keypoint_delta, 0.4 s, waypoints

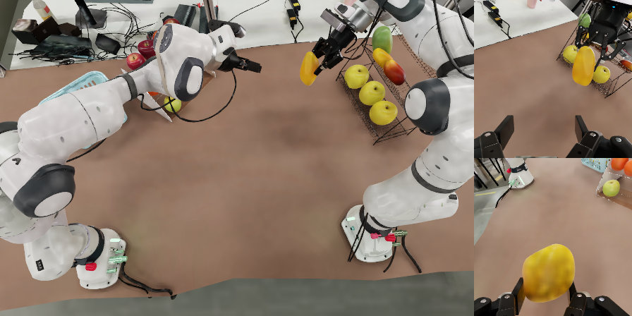R 272 804 713, -60 70 -40, -28 28 92, 51. L 31 714 641, 61 69 38, 74 -34 -58, 78. Camera 1158, -2 92 40, 100 2 0

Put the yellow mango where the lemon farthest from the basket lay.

R440525515454438509463410433 L501509525493510475513502487
